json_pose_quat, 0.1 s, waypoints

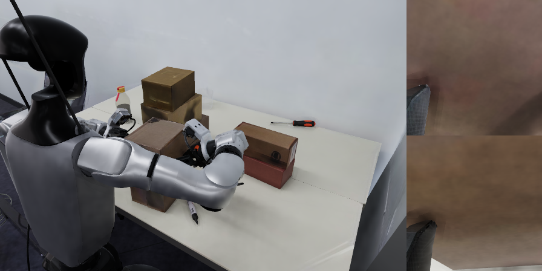R 239 -104 136, -19 85 -50, 98 11 -19, 65. L 227 28 138, 9 -99 -7, -89 -11 43, 67. Camera -273 -499 595, 73 46 -51, 53 -85 1
{"right": {"position": [0.239, -0.104, 0.136], "rotation": [0.423, -0.612, -0.612, -0.268], "gripper": 0.065}, "left": {"position": [0.227, 0.028, 0.138], "rotation": [0.561, 0.636, -0.362, 0.388], "gripper": 0.067}}

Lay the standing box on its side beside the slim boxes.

{"right": {"position": [0.235, -0.094, 0.151], "rotation": [0.436, -0.595, -0.617, -0.272], "gripper": 0.066}, "left": {"position": [0.223, 0.022, 0.150], "rotation": [0.570, 0.628, -0.365, 0.384], "gripper": 0.066}}
